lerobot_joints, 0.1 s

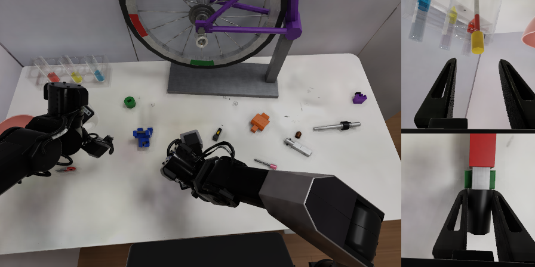R joints 57 120 -79 23 -22 37, 287 -3 54, 49 14 -86, 26 -97 0, 23. L joints -18 102 -68 12 35 131, 413 300 155, 68 36 -64, -61 76 -22, 47. Camera 87 -3 696, 42 -3 -91, -7 -100 0
{"right_j1.pos": 57.0, "right_j2.pos": 120.1, "right_j3.pos": -78.6, "right_j4.pos": 23.0, "right_j5.pos": -22.3, "right_j6.pos": 36.6, "right_grip.pos": 23, "left_j1.pos": -17.7, "left_j2.pos": 101.8, "left_j3.pos": -67.9, "left_j4.pos": 12.4, "left_j5.pos": 34.7, "left_j6.pos": 131.1, "left_grip.pos": 48}

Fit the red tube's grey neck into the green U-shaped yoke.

{"right_j1.pos": 57.0, "right_j2.pos": 120.6, "right_j3.pos": -78.8, "right_j4.pos": 23.1, "right_j5.pos": -22.2, "right_j6.pos": 36.2, "right_grip.pos": 0, "left_j1.pos": -17.7, "left_j2.pos": 101.8, "left_j3.pos": -67.9, "left_j4.pos": 12.4, "left_j5.pos": 34.7, "left_j6.pos": 131.1, "left_grip.pos": 48}
